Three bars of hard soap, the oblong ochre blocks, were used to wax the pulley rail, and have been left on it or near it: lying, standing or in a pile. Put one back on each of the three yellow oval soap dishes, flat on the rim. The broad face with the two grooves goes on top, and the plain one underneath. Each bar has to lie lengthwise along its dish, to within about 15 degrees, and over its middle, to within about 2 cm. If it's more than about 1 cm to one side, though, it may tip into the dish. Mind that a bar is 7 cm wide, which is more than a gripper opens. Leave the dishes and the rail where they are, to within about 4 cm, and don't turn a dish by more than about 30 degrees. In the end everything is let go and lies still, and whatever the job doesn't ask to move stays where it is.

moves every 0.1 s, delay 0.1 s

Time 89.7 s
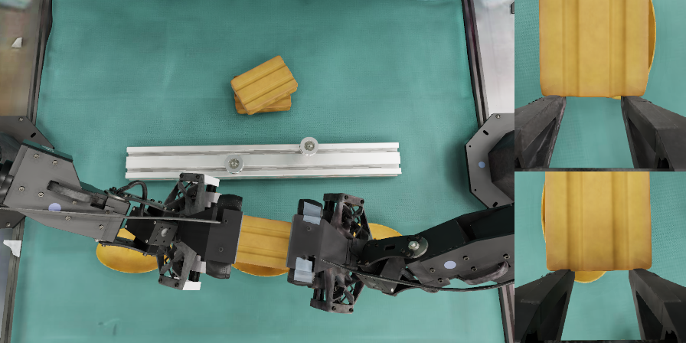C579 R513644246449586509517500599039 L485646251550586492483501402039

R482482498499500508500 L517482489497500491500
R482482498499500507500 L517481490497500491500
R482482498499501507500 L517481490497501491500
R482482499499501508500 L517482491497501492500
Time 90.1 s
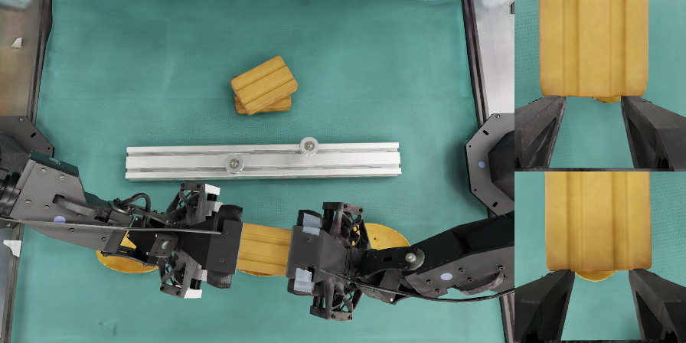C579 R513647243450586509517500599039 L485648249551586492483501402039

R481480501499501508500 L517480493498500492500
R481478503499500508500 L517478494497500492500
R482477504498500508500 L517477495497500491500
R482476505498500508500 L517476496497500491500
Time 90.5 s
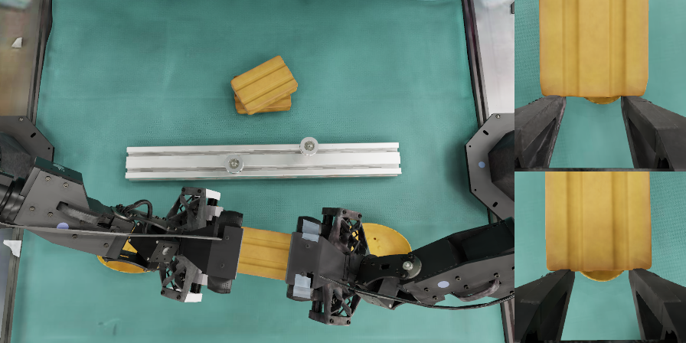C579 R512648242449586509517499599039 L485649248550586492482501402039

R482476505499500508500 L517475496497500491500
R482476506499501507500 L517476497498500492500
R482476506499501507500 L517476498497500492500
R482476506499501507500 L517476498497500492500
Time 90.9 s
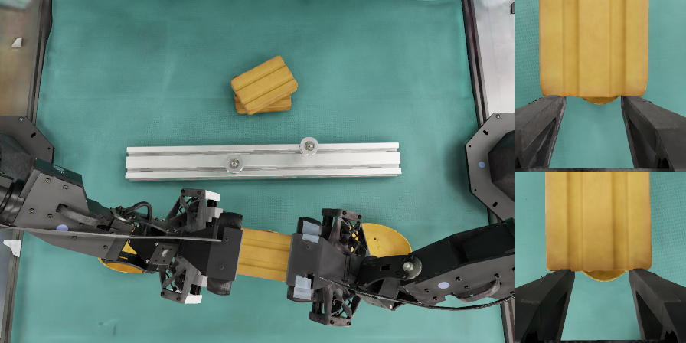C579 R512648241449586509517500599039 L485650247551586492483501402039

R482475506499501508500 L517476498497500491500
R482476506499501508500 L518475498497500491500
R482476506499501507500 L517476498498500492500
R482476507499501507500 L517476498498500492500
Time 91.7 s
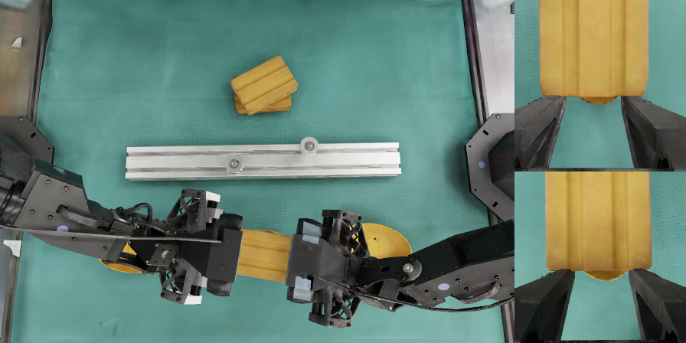C579 R512648241449586509517500599039 L485650247551586492482501402038

R485492516500502506500 L514489503498499493500
R486491515500501506500 L513489503498499494500
R487491513500501505500 L512489502498499494500
R489491511500501504500 L510490503498499495500
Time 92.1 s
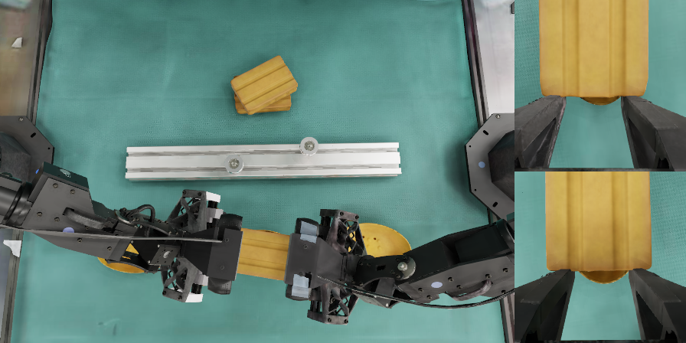C579 R512651242449586509517500599039 L485653247550586492482501402038

R492491510500501503500 L508491503498499496500
R494490507500501503500 L505492503499499497500
R497492505500500502500 L502494504
R501489503 L498493504
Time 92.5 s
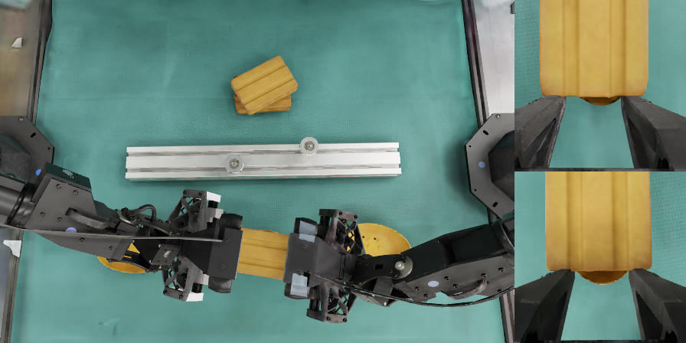C579 R512652242450586509517499599039 L485654247551586492483501402038

R504487502500500503500 L495489503
R508484500500499503500 L492486502
R510480498499499504500 L490482502499500498500
R513475505500498503500 L488477507499499497500
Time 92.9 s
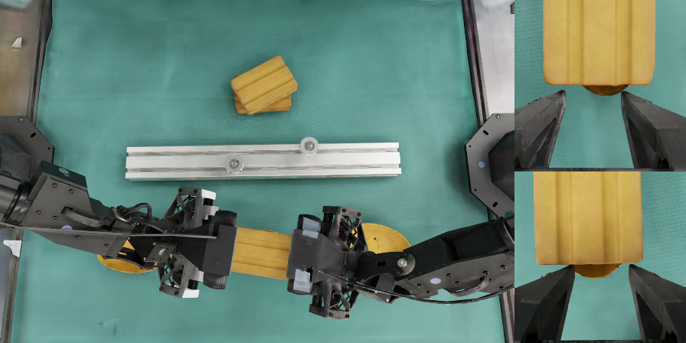C579 R514653243451586510518499598039 L482654249550586493483502401038

R516473513502496501500 L485474511499498496500
R514473526504494498500 L488474519498496496500
R511475535505494495500 L490476525498494497500
R509478539504496494500 L493479529499492497500
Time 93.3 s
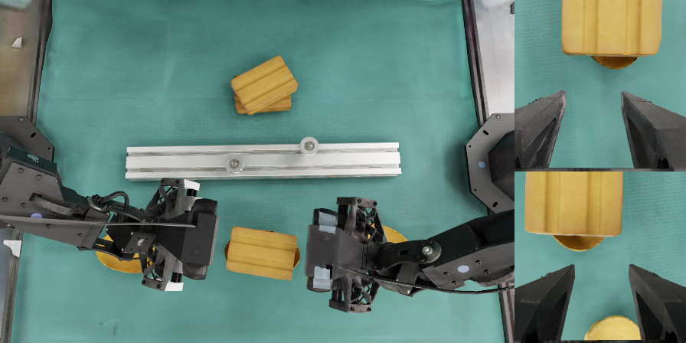C579 R520648247453588510511494599039 L478650253551586494486501401038

R507480540503496493500 L494480530499492497500
R505480540501495493500 L496482530499491498500
R503480538500496494500 L497484529499491498500
R501480538498496495500 L498485529500491498500
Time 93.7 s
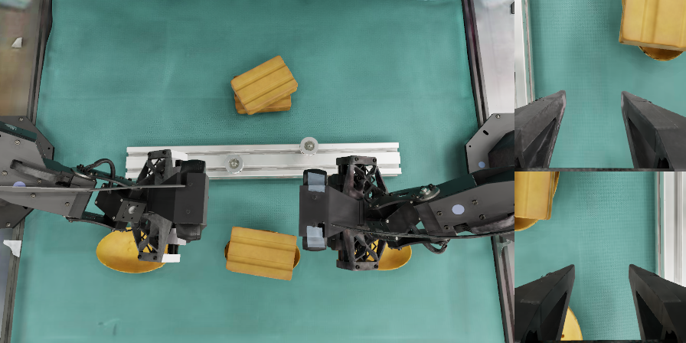C579 R523645261465593511502489599039 L476646263552586498496500400038

R499479537497495496500 L498485530500491498500
R498479537496496496500 L499486530500491498500
R497481538494495497500 L500485530499491498500
R497484539492494498500 L501485530499490498500
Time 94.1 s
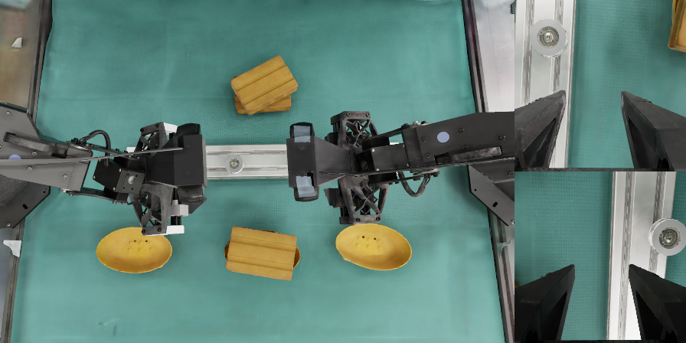C579 R525644275475597505494493600039 L475644273551586504507501400038

R497486538492495499500 L503484529500491497500
R496487538491495500500 L504485530500491498500
R495487538490494502500 L506485530500490498500
R495486537490494503500 L507485530500490498500
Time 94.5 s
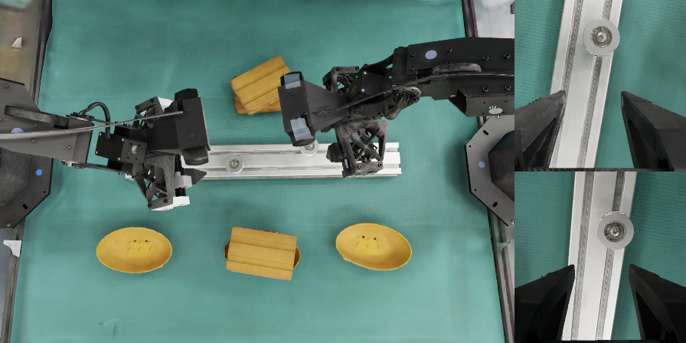C579 R526642288479598493485504599039 L475644283548587510518501402038

R494486539490494506500 L508487530500491498500
R493487539490493508500 L507490531499490499500
R494488534491494508500 L507491527499492499500
R493489534491494511500 L508492527500492499500
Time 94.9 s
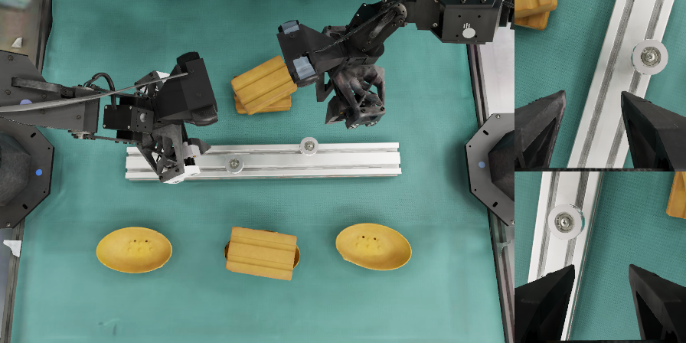C579 R525642302477595478476516596039 L476642293546588515529501404038

R491490536491493513500 L509492528500492499500
R492489528494495511500 L508492523500494499500
R492490531495495512500 L510492525500493499500
R489491531495493514500 L511494525500493499500
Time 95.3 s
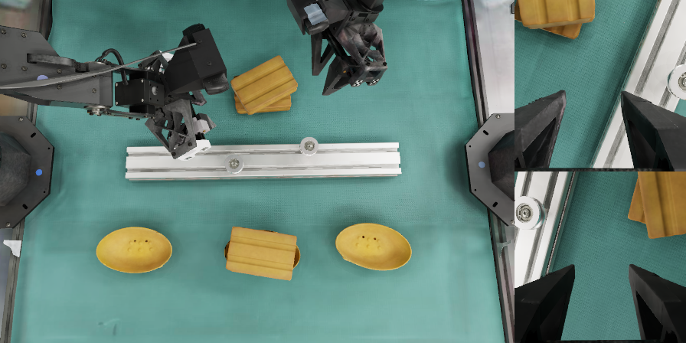C579 R524642314469589467467522592039 L478643301543589518538501407038

R490491526496495513500 L510494521500494498500
R490493523497498510500 L512496518500495498500
R487495518499497509500 L514496514500497499500
R486495514499497508500 L514497513500497499500
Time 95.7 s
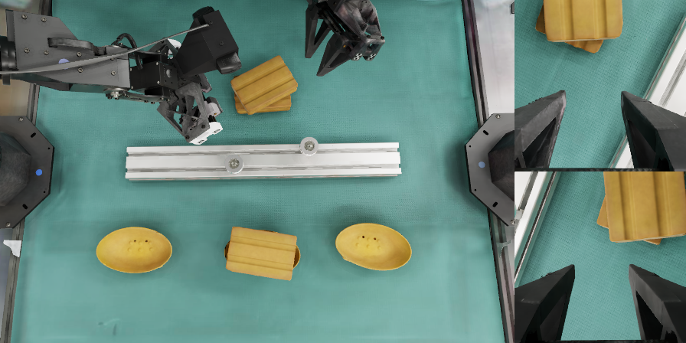C579 R522644323461583460459523588039 L480645308540589521543502410038

R488494513500497507500 L512496512
R490491512500498506500 L511495511500498498500
R491490511501499506500 L510493509
R492489509501498505500 L510492508500499498500
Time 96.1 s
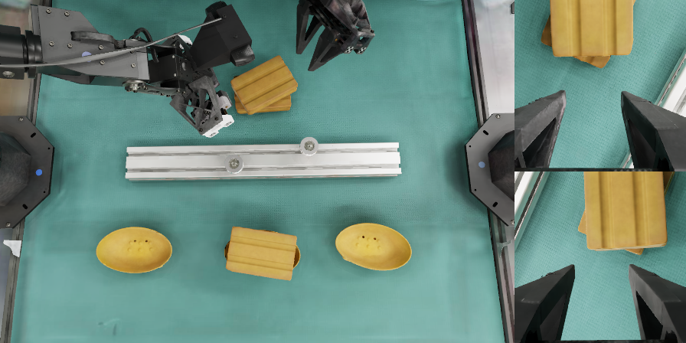C579 R519647326458580458456523587039 L483647311538590521545502411038

R493488506501498505500 L508491506
R495482505502499505500 L507486505501499496500
R495477504503499506500 L506482504502499495500
R496478503503499505500 L506482504502499495500
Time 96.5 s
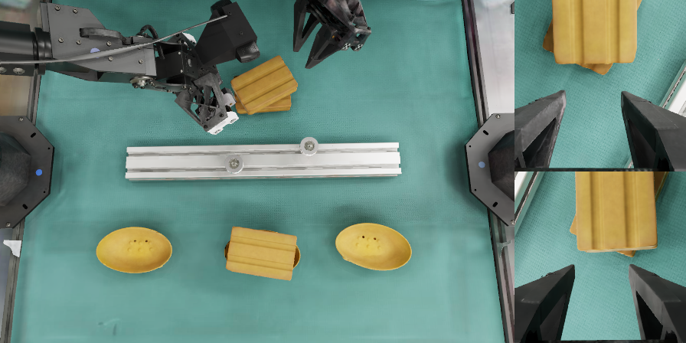C579 R518648328458580457455523586039 L484648312537591521546502411038

R496478503503499505500 L506483503501500495500
R496479503503499505500 L506483502501500495500
R496479503503500505500 L505483502501500496500
R496479503503499505500 L505483502501500496500
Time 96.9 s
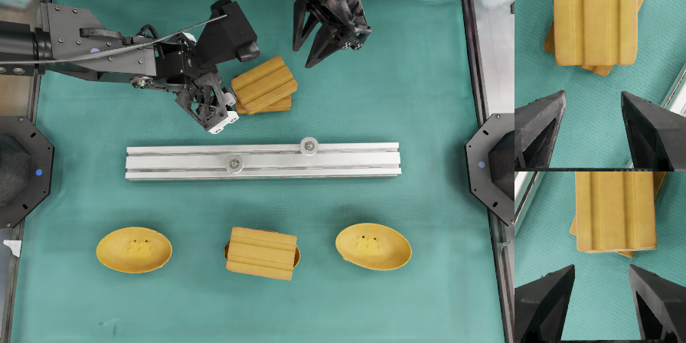C579 R518648328457579457455523586039 L484648312537590521546502411038

R496479502503499505500 L505483503501500496500
R496479502503499505500 L505483503501500496500
R496479503503499505500 L505483503501500496500
R496479503503499505500 L506483503501500495500
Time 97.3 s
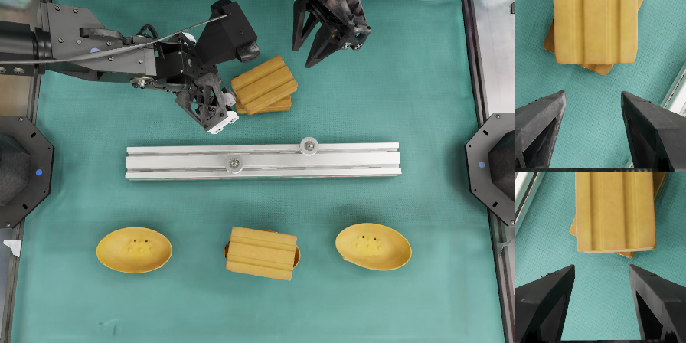C579 R518648328457579457455523586039 L484648312537591521546502411038

R496479503503500505500 L505483503501500495500
R496479503503500505500 L505483503502500495500
R496479503503499504500 L505483503502500496500
R497479502503499504500 L505483503501500496500
R497479502503499504500 L504484502501499496500
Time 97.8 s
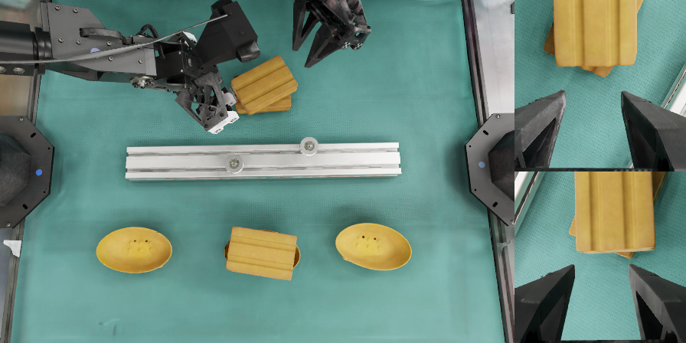C579 R518647328457579457455523586039 L484648312537590521546502411038

R496480502503499505500 L505484503501499496500
R496480502503499505500 L505484503501499496500
R497480502503500504500 L505483502501499496500
R497480502503500504500 L505483502501500495500
R497480502503499504500 L505483502501500495500
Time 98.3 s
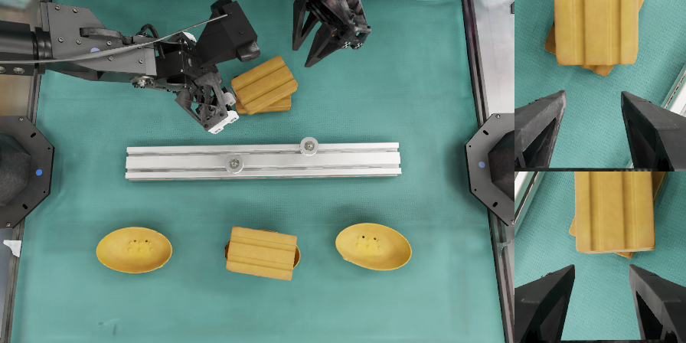C579 R518647328457579457455523586039 L484648312537591521546502411038

R497480502503499504500 L505484502501500495500
R497480502503499504500 L504484502501500496500
R497480502503499505500 L504484502501499496500
R496479502503499505500 L504484502501499496500
R497480502503500504500 L504484502501500496500
R497480502503500504500 L504484502501500496500
R497491501503499504500 L504496502501500496500
R497503499502499504500 L504507502501500497500
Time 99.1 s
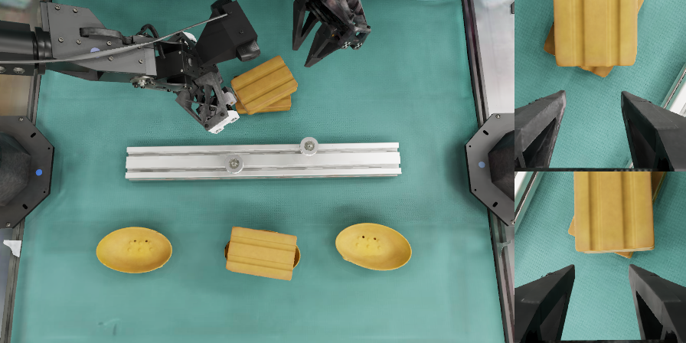C579 R518647328457579457455522586039 L485648312538590521546501411038

R496512499502499504500 L503517502501499497500
R496518497501499504500 L503522502500499497500
R496515498501499503500 L503520502
R497512499501499503500 L501518502
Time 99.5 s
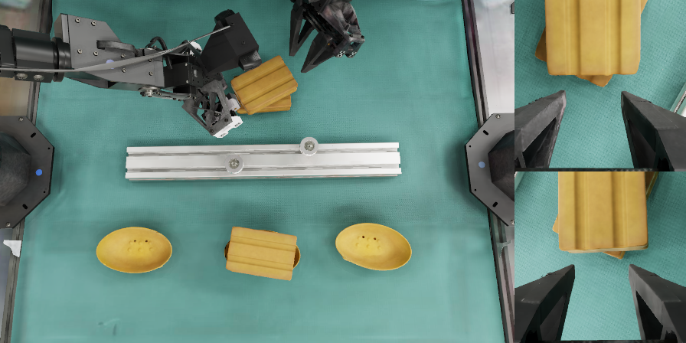C579 R517655329455579458454520587039 L486656312539589521546501411038

R495504497501499503500 L503509503
R494497495501499503500 L506500504
R490491494501499503500 L509494507
R486487492501498503500 L514489509501499497500
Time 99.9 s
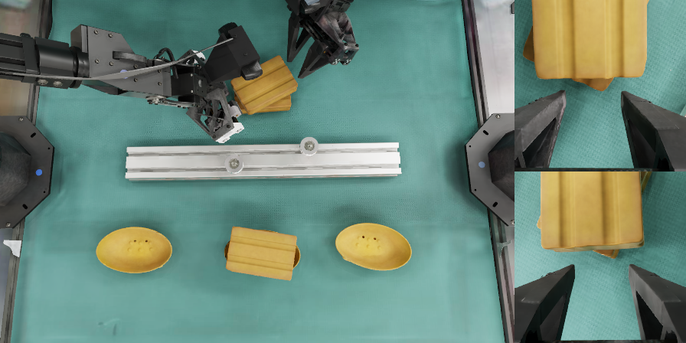C579 R516660329455579459455520587039 L486662312539590521546501411038

R485485488501497503500 L515483510502499495500
R484482489502497504500 L514480508502499494500
R486482490501497505500 L512480507502499494500
R488481493501498505500 L511480507501499494500
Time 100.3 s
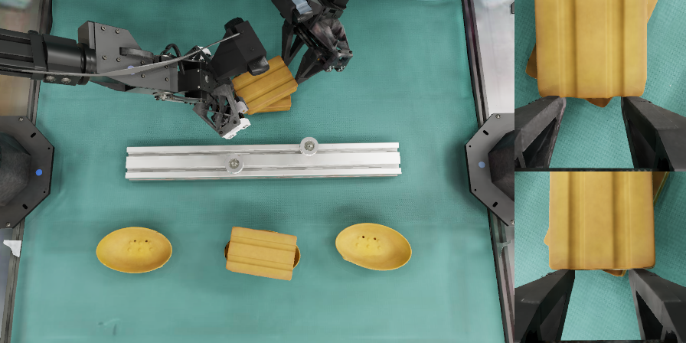C579 R514661326456579458453520586039 L489661314540589522546501411038

R487480491501498505500 L512477508502499493500
R485478488501497505500 L514475509502499492500
R484477487501497506500 L515473509502500492500
R482476485501496506500 L516470510503500491500
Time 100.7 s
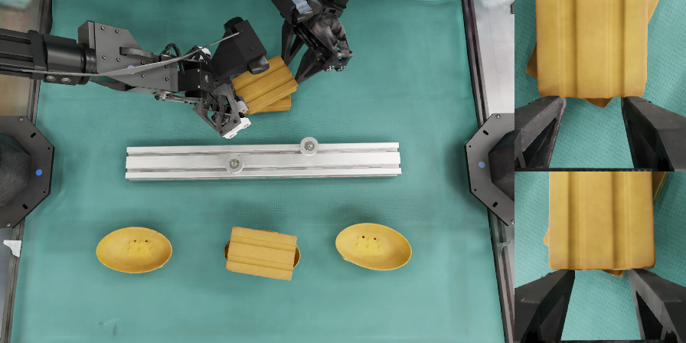C579 R514661326456579458453520586039 L489661314540589522547500412038

R482476485501496506500 L517470510503499491500
R483476485501496506500 L516471510503500491500
R482476485501496506500 L516471510503500491500
R483476485501496506500 L516471510502499491500
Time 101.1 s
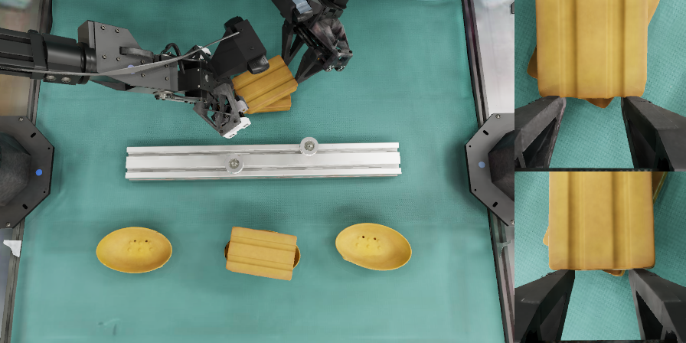C579 R514660326456579458453520586039 L489661314540589522547501412038

R482476485501496506500 L516471510502499491500
R482476485501496506500 L516471510502500491500
R482476485501496506500 L516471510503500491500
R482476485501496506500 L516471510503499491500
R482476485501496506500 L516470510503499491500
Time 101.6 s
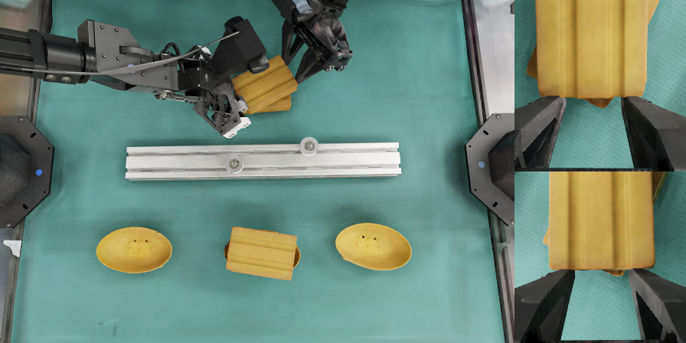C579 R514660326456579458453520586039 L489661314540589521547500412038

R483476485501496506500 L516471509503500491500
R482476484501496506500 L516471509503500491500
R481472484501496507500 L517467509503500491500
R480468484502496507500 L518464508503500490500
R481463483502496507500 L518460508503500490500
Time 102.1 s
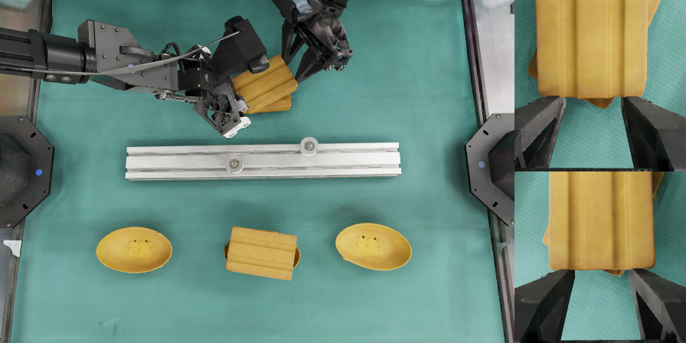C579 R514660326456579458453520586038 L489661314540589522547501412038

R481459483502496507500 L517456507503500490500
R479452480502496508500 L515450504503501490500
R478448477502497508500 L512447501502502491500
R474445466501499507500 L502447492502503492500
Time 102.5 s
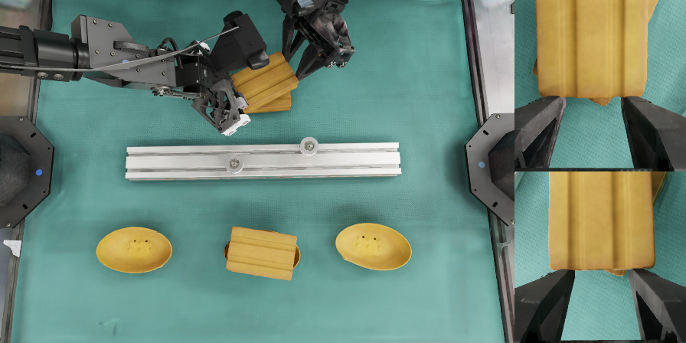C579 R513656326455579458454520587038 L489657314540589522546501411038

R471445457501501507500 L494448483502505492500
R473452458501499507500 L496457485502504492500
R471457454500500508500 L494463481501506493500
R469458451500502508500 L491464479501507493500
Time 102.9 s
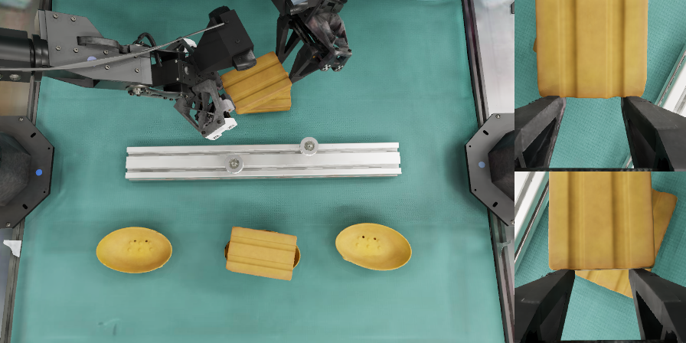C579 R509648320453579461458519589038 L484648309541589520543501410038

R472460455500501508500 L494467482502506493500
R471461453500502508500 L493469479502506492500
R469461450499504508500 L490472476502507492500
R472463454499502508500 L493474480501506492500
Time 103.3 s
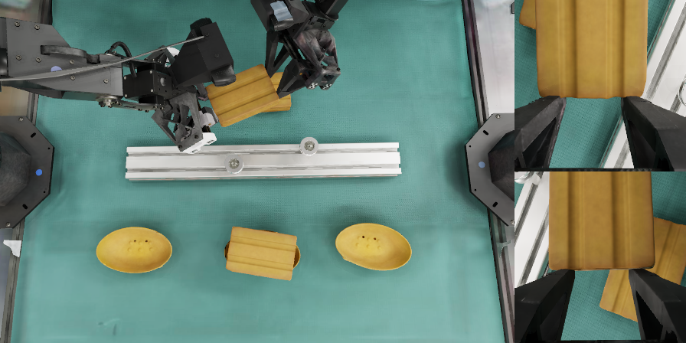C579 R504644311451579464464519591038 L478645302542589517537501407038

R471464454500503508500 L492476478501506493500
R468464451500504509500 L490477475501507493500
R473465457500503509500 L494478480501507493500
R471465457500503509500 L494479479501507492500
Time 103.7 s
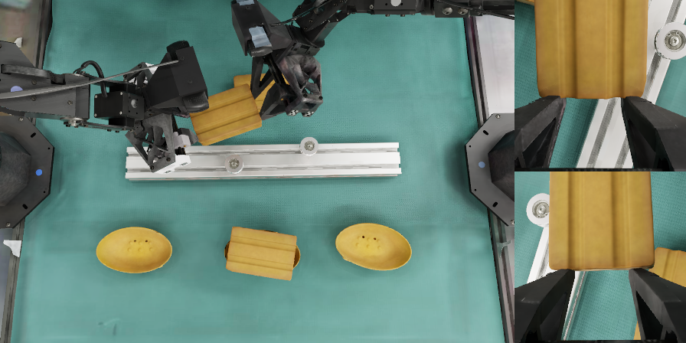C579 R497642301449579467471520593038 L470643294542590514530501405038

R467464458500505510500 L492480477501507492500
R470464462501503510500 L495482480501506492500
R467465461501503510500 L494483478501506492500
R463467461501505510500 L490484475501507493500
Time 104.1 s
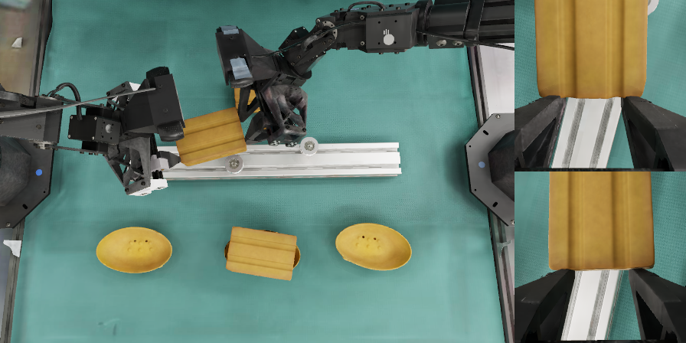C579 R492642292447579470477521595038 L464643287544589511523501403038

R468468467501504510500 L494484480500506493500
R467467466500505510500 L493484478500507493500
R463464465500507511500 L490484475500508493500
R468465471500505511500 L495484480500506493500
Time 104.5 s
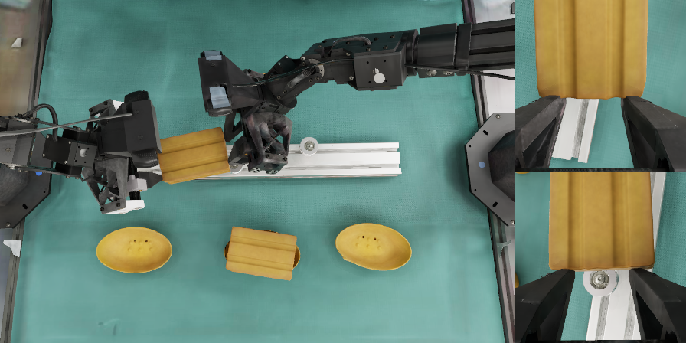C579 R485642283445579474484521597038 L457643279544589508517501401038

R467464470500505511500 L494485478500507493500
R464463471500507511500 L490486476500508494500
R468463476500505511500 L495486480500506494500
R467462475500505512500 L494487478500506494500
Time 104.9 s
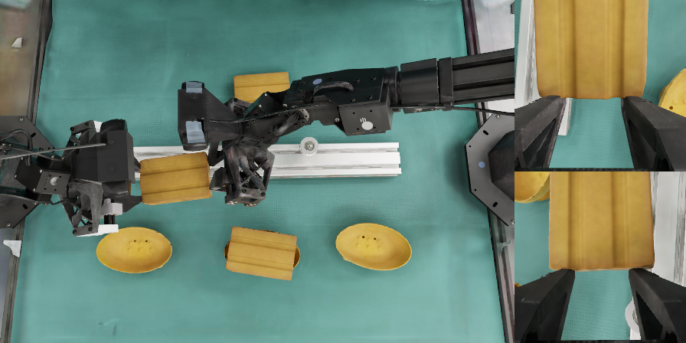C579 R479642272443579478491521597038 L451643271544590504509500400038

R463460474500507512500 L490488477500507494500
R467460479500506512500 L494488481500507494500
R466460479500506512500 L493489478499507494500
R463461478500507512500 L489492477500507494500
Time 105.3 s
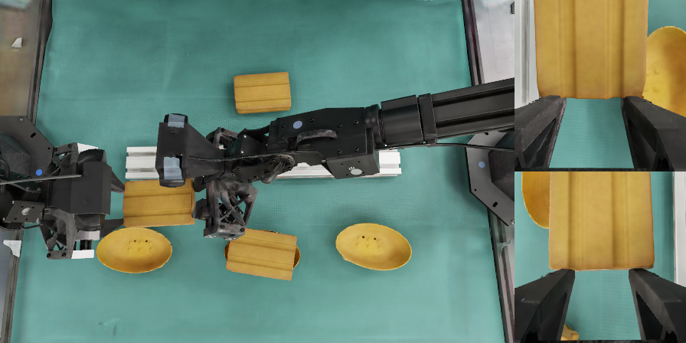C579 R473642263442579481498522598038 L445643264545589501502500400038

R467460482500505512500 L494491480499506494500
R467462484500505512500 L495493481499506494500
R467463488500506512500 L494495483500505495500
R467462486500505512500 L494495481500506495500
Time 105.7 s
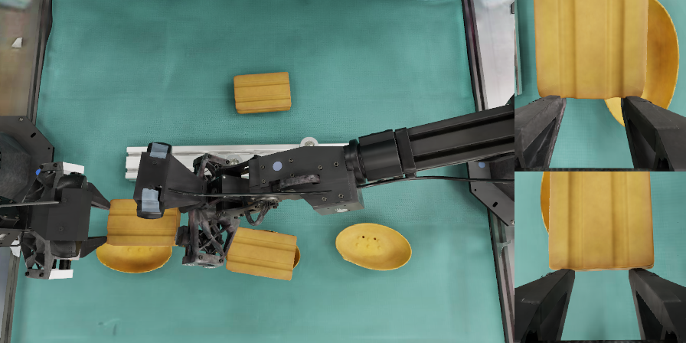C579 R466643254441579485504522598038 L438644257545589498496500400038

R474460496500504511500 L500493488500504495500
R477462500500503511500 L503495492500503495500
R477464503500503511500 L504499494500503496500
R477466503500503511500 L504500493500503496500
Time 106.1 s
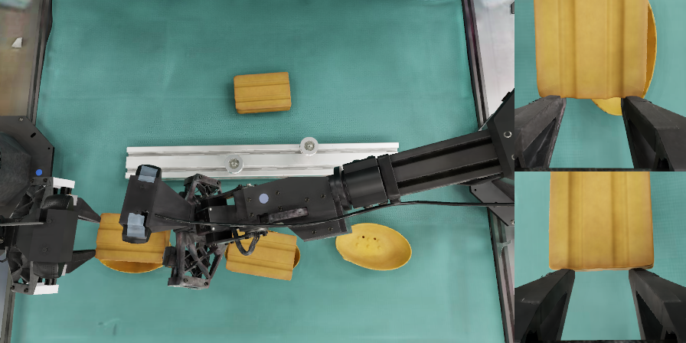C579 R463645249440579488508521597038 L435646252545589497492500400038

R478465504500503511500 L505500493499503496500
R478463505500502511500 L505498494499502496500
R478463505500502511500 L505498494500502496500
R479463506499502511500 L505498494500502496500
